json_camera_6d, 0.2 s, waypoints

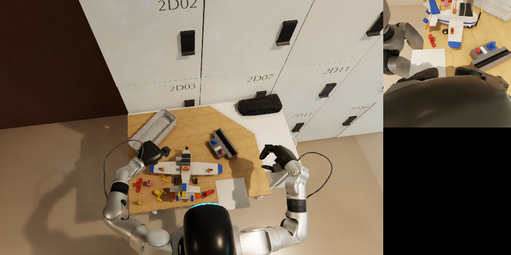R 275 134 968, -76 36 54, -8 -88 47, 23, tips -29 68 130, -28 98 125, -56 43 54. L -130 130 1053, 22 25 94, 78 -63 -1, 36, tips 8 62 131, 5 104 133, 43 42 58. Camera 1115, 0 -47 -88
{"right": {"position": [0.275, 0.134, 0.968], "rotation": [-0.643, -0.320, -0.696, -0.076, -0.878, 0.473], "gripper": 0.023, "thumb": [-0.029, 0.068, 0.130], "index": [-0.028, 0.098, 0.125], "middle": [-0.056, 0.043, 0.054]}, "left": {"position": [-0.130, 0.130, 1.053], "rotation": [-0.585, -0.737, 0.337, 0.780, -0.626, -0.014], "gripper": 0.036, "thumb": [0.008, 0.062, 0.131], "index": [0.005, 0.104, 0.133], "middle": [0.043, 0.042, 0.058]}}

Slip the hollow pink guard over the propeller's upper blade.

{"right": {"position": [0.275, 0.134, 0.968], "rotation": [-0.643, -0.319, -0.696, -0.076, -0.878, 0.473], "gripper": 0.029, "thumb": [-0.029, 0.068, 0.130], "index": [-0.028, 0.098, 0.125], "middle": [-0.056, 0.043, 0.054]}, "left": {"position": [-0.146, 0.143, 1.047], "rotation": [-0.456, -0.843, 0.286, 0.875, -0.483, -0.028], "gripper": 0.033, "thumb": [0.008, 0.062, 0.131], "index": [0.005, 0.104, 0.133], "middle": [0.043, 0.042, 0.058]}}
